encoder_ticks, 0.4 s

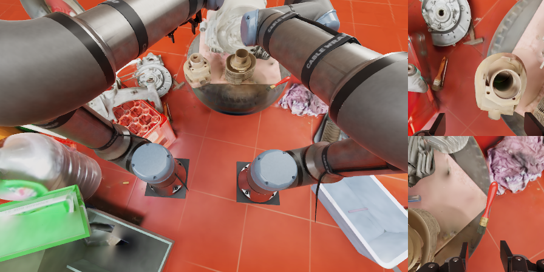R joints -76 -80 -121 -61 79 53, 463 -255 196, 18 -15 -97, -65 -76 0, 40. L joints 66 -95 106 -106 -84 -56, 496 137 256, 12 7 -99, 53 -85 0, 88. Camera -144 -6 737, 41 6 -91, 7 -100 -4
1186,1134,674,1354,2948,2653,40,2801,968,3254,847,1097,1405,88

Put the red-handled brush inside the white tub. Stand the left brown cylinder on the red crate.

1056,923,684,1513,2994,2720,40,2818,1133,3223,766,1022,1278,88
